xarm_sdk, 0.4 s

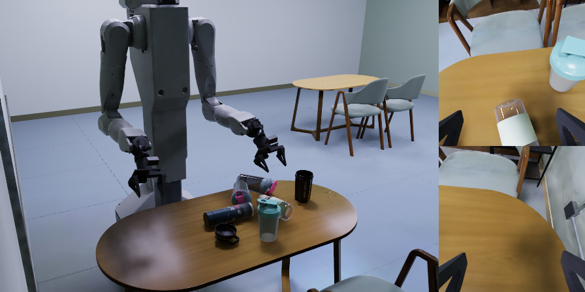R 595 -278 243, 78 -7 -62, 2 -99 14, 89. L 604 281 246, 79 7 -61, -2 -99 -14, 89. Base. Head 0 65. Camera 1928 -680 932, -83 43 -34, 46 89 0
right.set_servo_cartesian([595.2, -277.9, 242.9, 167.5, -50.8, 11.0])
right.set_gripper_position(840)
left.set_servo_cartesian([603.5, 280.9, 246.1, -166.7, -51.0, -11.5])
left.set_gripper_position(841)
base.move(0.0, 0.0, 0.0)
head.move(0.0, 64.5)

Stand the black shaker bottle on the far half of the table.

right.set_servo_cartesian([595.2, -277.8, 242.9, 167.5, -50.8, 10.9])
left.set_servo_cartesian([603.5, 280.9, 246.2, -166.8, -51.0, -11.5])
base.move(19.2, -5.9, 0.1)
